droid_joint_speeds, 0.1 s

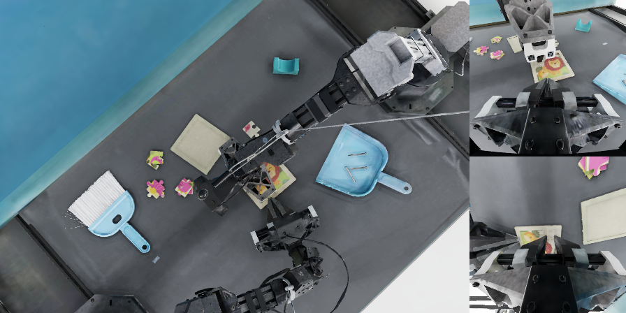R joints -10 32 2 2 56 -8, 78 -15 17, -1 1 -100, 100 -6 -1, 16. L joints -23 44 2 67 73 -134, -10 -14 16, 84 -28 -47, -31 -95 0, 0. Camera -37 123 1396, 12 -10 -99, -67 -74 0

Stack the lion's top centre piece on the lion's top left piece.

[0.00, -0.02, 0.01, 0.00, -0.01, 0.01, 0.79, 0.00, 0.00, -0.01, 0.00, 0.00, 0.00, 1.00]
